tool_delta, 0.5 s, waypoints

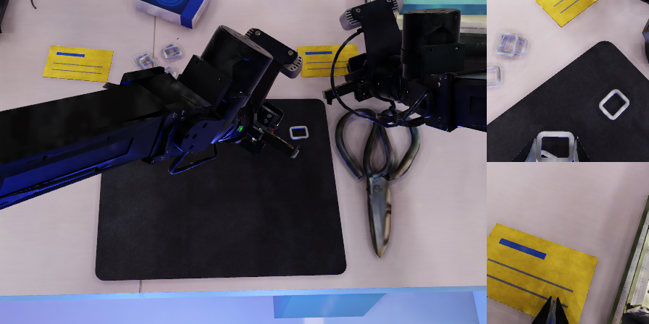R 192 690 512, -30 69 66, 91 0 42, 0. L 48 657 407, 38 78 50, 80 -1 -60, 24. Camera 703, 4 89 46, 100 -5 0

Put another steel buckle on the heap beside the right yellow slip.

R490499502500496501500 L531451532499499502476
